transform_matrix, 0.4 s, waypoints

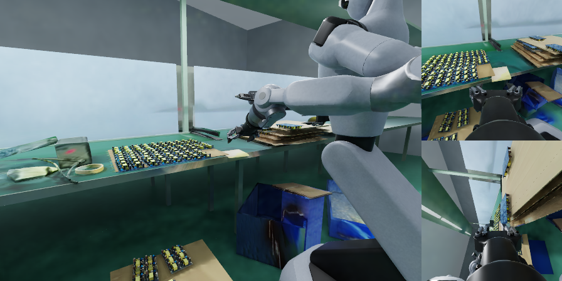R 355 -208 158, 55 83 -9, 6 -14 -99, 42. L 297 321 90, 78 -23 -58, -27 -96 1, 90. Camera -366 862 259, 84 -51 -19, -52 -85 0
right matrix: 0.833 0.060 0.550 0.355 -0.538 -0.144 0.831 -0.208 0.129 -0.988 -0.088 0.158; gripper: 0.042
left matrix: 0.562 -0.274 0.781 0.297 -0.153 -0.962 -0.227 0.321 0.813 0.008 -0.582 0.090; gripper: 0.090

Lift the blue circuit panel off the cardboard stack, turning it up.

right matrix: 0.788 -0.003 0.616 0.331 -0.616 -0.006 0.788 -0.218 0.001 -1.000 -0.006 0.139
